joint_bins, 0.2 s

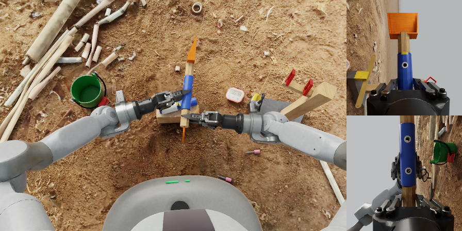R joints -9 44 -76 72 124 -27 -58, 398 -19 293, 13 99 -2, -2 -1 -100, 28. L joints 14 -52 67 -65 -132 21 50, 483 -29 293, 31 -95 0, 0 0 100, 32. Camera 148 25 1255, 26 0 -97, -2 -100 0

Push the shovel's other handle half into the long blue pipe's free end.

128 129 128 126 128 127 127 0 128 128 128 128 128 128 128 0
